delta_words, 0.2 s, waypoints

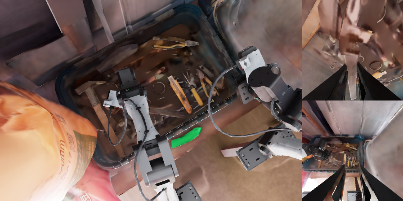R 232 1051 242, -37 71 60, 85 0 52, 35. L -57 1428 195, 1 100 -1, 17 1 98, 23. Camera 2222, 0 99 15, 100 0 0

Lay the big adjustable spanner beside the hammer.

R right 0 open 1 L right 3 down 3 away 14 cw 5 close 23
